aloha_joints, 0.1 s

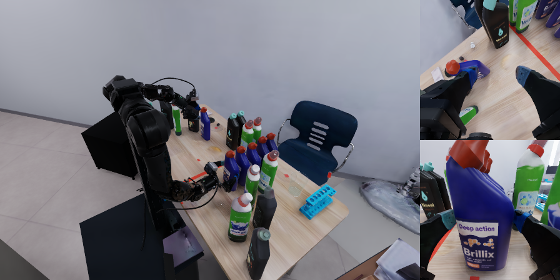R joints 4 10 -35 42 35 -16 65, 329 -139 118, 98 -3 19, -3 -100 0, 87. L joints -31 -70 46 110 -54 4 36, 356 182 238, 71 -26 -65, -53 -81 -24, 61. Camera -120 -639 784, 44 66 -60, 83 -55 0
[-0.542, -1.216, 0.809, 1.920, -0.945, 0.067, 0.635, 0.65, 0.074, 0.166, -0.612, 0.735, 0.608, -0.280, 1.128, 0.93]

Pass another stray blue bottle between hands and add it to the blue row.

[-0.542, -1.216, 0.809, 1.920, -0.945, 0.067, 0.635, 0.66, 0.056, 0.179, -0.614, 0.778, 0.608, -0.304, 1.085, 0.50]
